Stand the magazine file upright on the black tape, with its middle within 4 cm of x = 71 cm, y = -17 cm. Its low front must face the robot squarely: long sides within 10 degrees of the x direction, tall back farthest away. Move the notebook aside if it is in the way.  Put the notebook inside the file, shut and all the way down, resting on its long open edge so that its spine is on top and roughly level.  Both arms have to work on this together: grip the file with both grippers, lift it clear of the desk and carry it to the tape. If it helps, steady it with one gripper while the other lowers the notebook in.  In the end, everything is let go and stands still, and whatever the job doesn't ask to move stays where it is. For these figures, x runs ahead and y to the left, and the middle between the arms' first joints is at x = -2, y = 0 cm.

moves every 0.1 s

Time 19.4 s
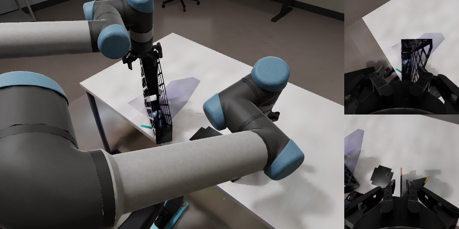C546 R565641378516591538592500460030 L473631438492596526596501528085

R443533543511478501500
R413546556517470500500
R391547558520465500500
R379542550521464499500
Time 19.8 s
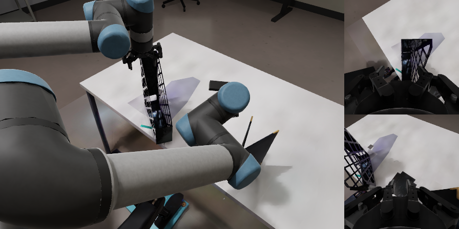C546 R535656397498580559600504497030 L473631438492596526596501528085

R382533537520467498500
R399523522518474498500
R431514511512483499500
R467506503505492500500
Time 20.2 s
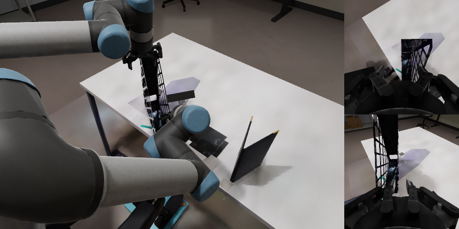C546 R502663406480567571596499527030 L473631438492596526596501528085

R490503501
R498502499
R498502500
R498502500
R498503500
R499502499
R499502499
R499502499
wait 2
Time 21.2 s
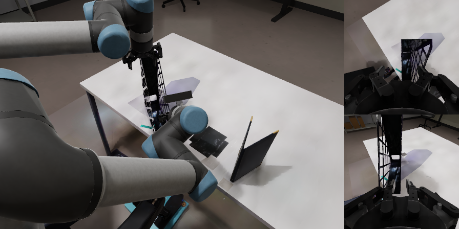C546 R501663406479567571596500528030 L473631438492596526596501528085

hold
hold
R499505505 L499505502500500500460
R498508509 L499511503500500500460
R497511512 L499516504500500500460
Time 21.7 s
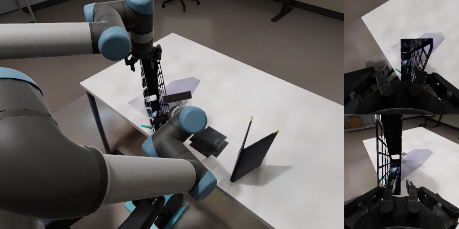C546 R500665407479567571596500528030 L473633439492596526596500528060

R497510512 L498517505500500500463
R497511513 L497517506500500500478
R497510513 L496517506500499500490
R497510513 L496518506
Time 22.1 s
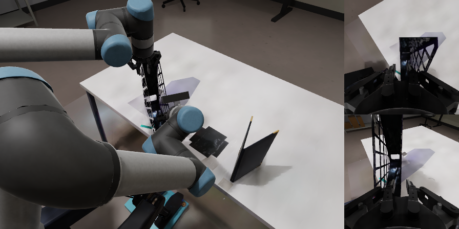C546 R499670412479567571596500528030 L473638440493596526596499528030

R497510513 L495518506
R499507509 L495513504
R500504507 L496510503
R500502505 L496508503
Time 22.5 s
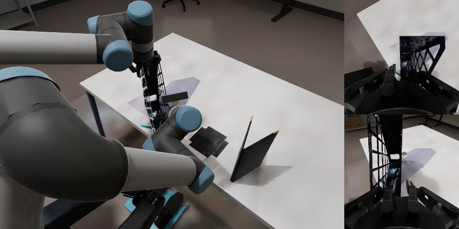C546 R498672414479567571596500528030 L473642441493596526596499529030

R500502505501500500470 L496507503500500501470
R500501503501500500470 L496504502500500501470
R501499501500500500472 L497503501500500501473
R501499501500500500488 L497503501500500501487
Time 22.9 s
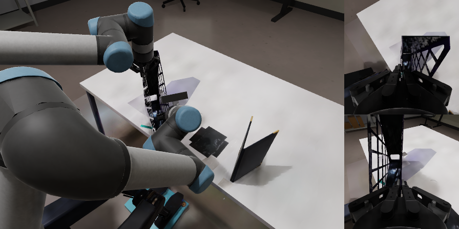C546 R498673415479567571596500528004 L473643442493596527596499528004

L497502501
L497502501
L497502501
L497501501
L497501501
L498501501
L498501501
R500497500 L498498501
R500494500 L498496501
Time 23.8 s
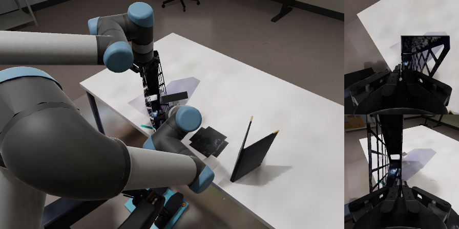C546 R498672415479567571596500528004 L472643442492596527596500528004

R503487497500502500496 L503488500500502500496
R507480494500505500496 L509481499500505500496
R515474487500510500496 L523474496500510500496
R520473481500514500497 L532474494500514500496
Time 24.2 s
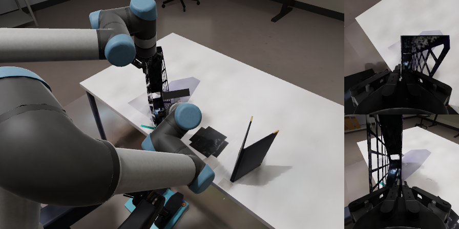C546 R501666412485567572598500521004 L478636440494596527598500521004

R524472477500518500497 L541473492500518500496
R524471476500519500497 L543472491500519500496
R518478483500514500497 L532479493500514500496
R511486489500508500497 L519487496500508500496
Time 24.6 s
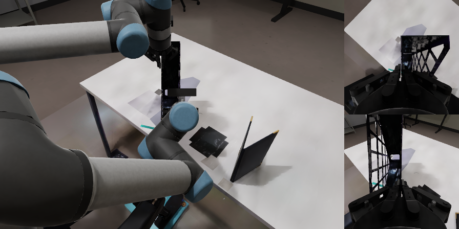C546 R509657405499567574600501501004 L491628437500596527600500501004

R506492495500504499497 L509494498500504500496
R505493495501504499497 L509494498500504500496
R505493496501503500497 L508494498500504500496
R504494496501503500497 L507495498500503500496
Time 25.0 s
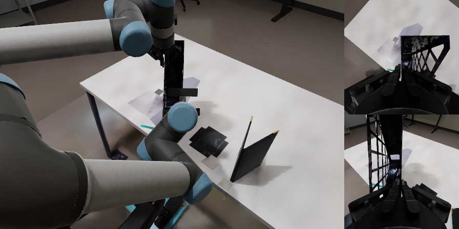C546 R510656404503567574600500496004 L494626437501596527600500496004

R504494496500503500497 L506495499500503500496
R504494496 L506496499
R503494497500502500497 L505496499500502500496
R503495497 L505496499500502500496
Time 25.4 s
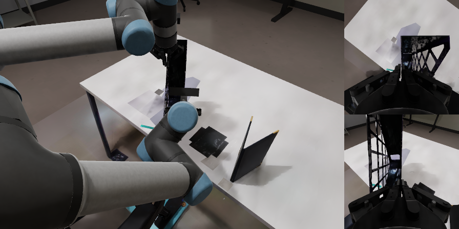C546 R512654402505567574600500493004 L496625436501596527600500494004

R502495498500502500497 L504496500
R502495498 L504497500500502500496
R502496498500502500497 L502498500
R501496498 L502498500
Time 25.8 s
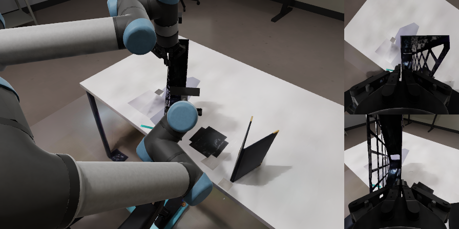C546 R512654402506567574600501491004 L498624436502596527600500492004

R501496499 L502497500500501500496
R501496499500501499497 L503497500
R502496499 L502498500500502500496
R502496498500502500497 L502498500
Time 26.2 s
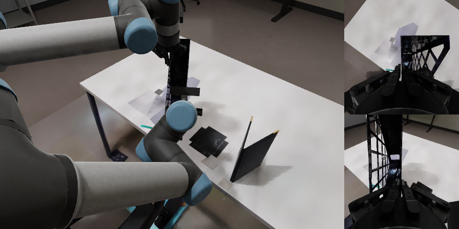C546 R513653401507567574600500490004 L499624435502596527600500490004

R501496499 L502497500
R501496499 L502497500
R501497499 L502498500500501500496
R502496498501501499497 L502498500
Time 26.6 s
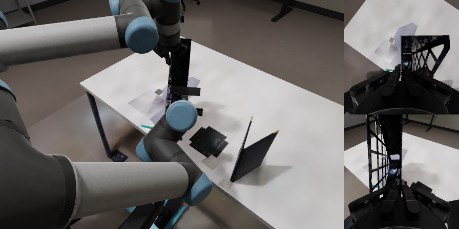C546 R513653401508567574599501489004 L499623435502596527599501489004

R502496498 L502498500500502500496
R502496498 L502497500
R501497499500501500497 L502497500
R501497499 L502497500
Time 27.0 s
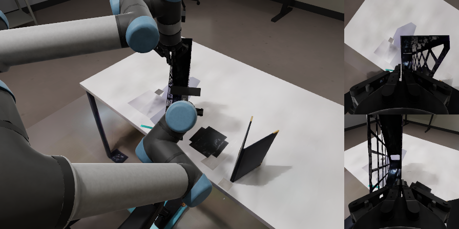C546 R514652401509567574599500488004 L500623435503596527599501488004

R501497499 L501498500
R501497499
R500498500
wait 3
R503501498500503500497 L505501499501503499496
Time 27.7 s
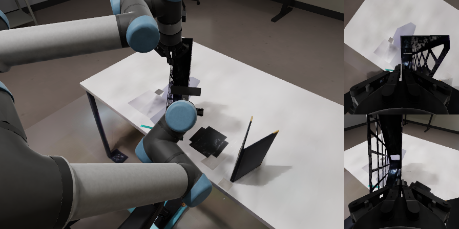C546 R514652400509567574599500487004 L501622435503596527599500487004

R505503495500505500497 L511503498501505499496
R507505493500506500497 L515506496500507500496
R507506493500506500497 L515507496500506501496
R508507494500506500497 L515507496500506500496
